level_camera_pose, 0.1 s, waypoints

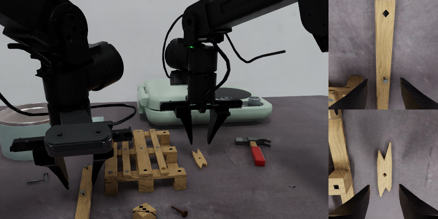R 76 263 623, 0 100 0, 99 0 12, 35. L -134 259 449, -1 98 18, -98 2 -19, 37. Camera 315, 0 30 95, 100 0 0
R519566406500600500599500512035 L466565362499598518402502481037

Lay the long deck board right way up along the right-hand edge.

R519566406500600500599500511036 L465568362522595522404525485038
